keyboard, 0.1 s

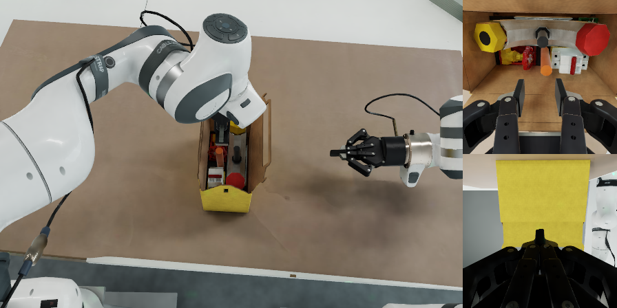R 280 823 396, -98 19 5, -5 0 -100, 0. L -11 745 408, -2 100 1, -3 1 -100, 37. Camera 965, 1 90 43, 100 -2 0

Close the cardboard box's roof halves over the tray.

L> a1 r5 q4
